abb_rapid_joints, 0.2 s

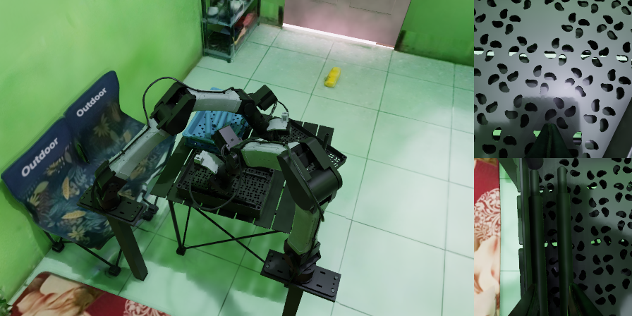R joints 59 91 54 -29 -17 -28, 139 18 84, -5 49 -87, 100 2 -4, 20. L joints -36 147 121 -37 27 41, 434 -99 23, 7 -61 -79, -99 -12 0, 0. Camera -497 -318 1034, 61 25 -75, 37 -93 0
T_ROB_R: MoveAbsJ [58.8,90.8,54.0,-28.7,-17.4,-28.0], vmax, fine, tool0;
T_ROB_R: g_MoveTo 20.0;
T_ROB_L: MoveAbsJ [-36.1,147.1,121.1,-36.5,26.6,40.6], vmax, fine, tool0;
T_ROB_L: g_MoveTo 0.0;

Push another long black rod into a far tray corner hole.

T_ROB_R: MoveAbsJ [58.3,90.9,52.5,-21.5,-19.8,-29.6], vmax, fine, tool0;
T_ROB_R: g_MoveTo 19.7;
T_ROB_L: MoveAbsJ [-36.1,147.3,120.7,-37.3,25.9,40.8], vmax, fine, tool0;
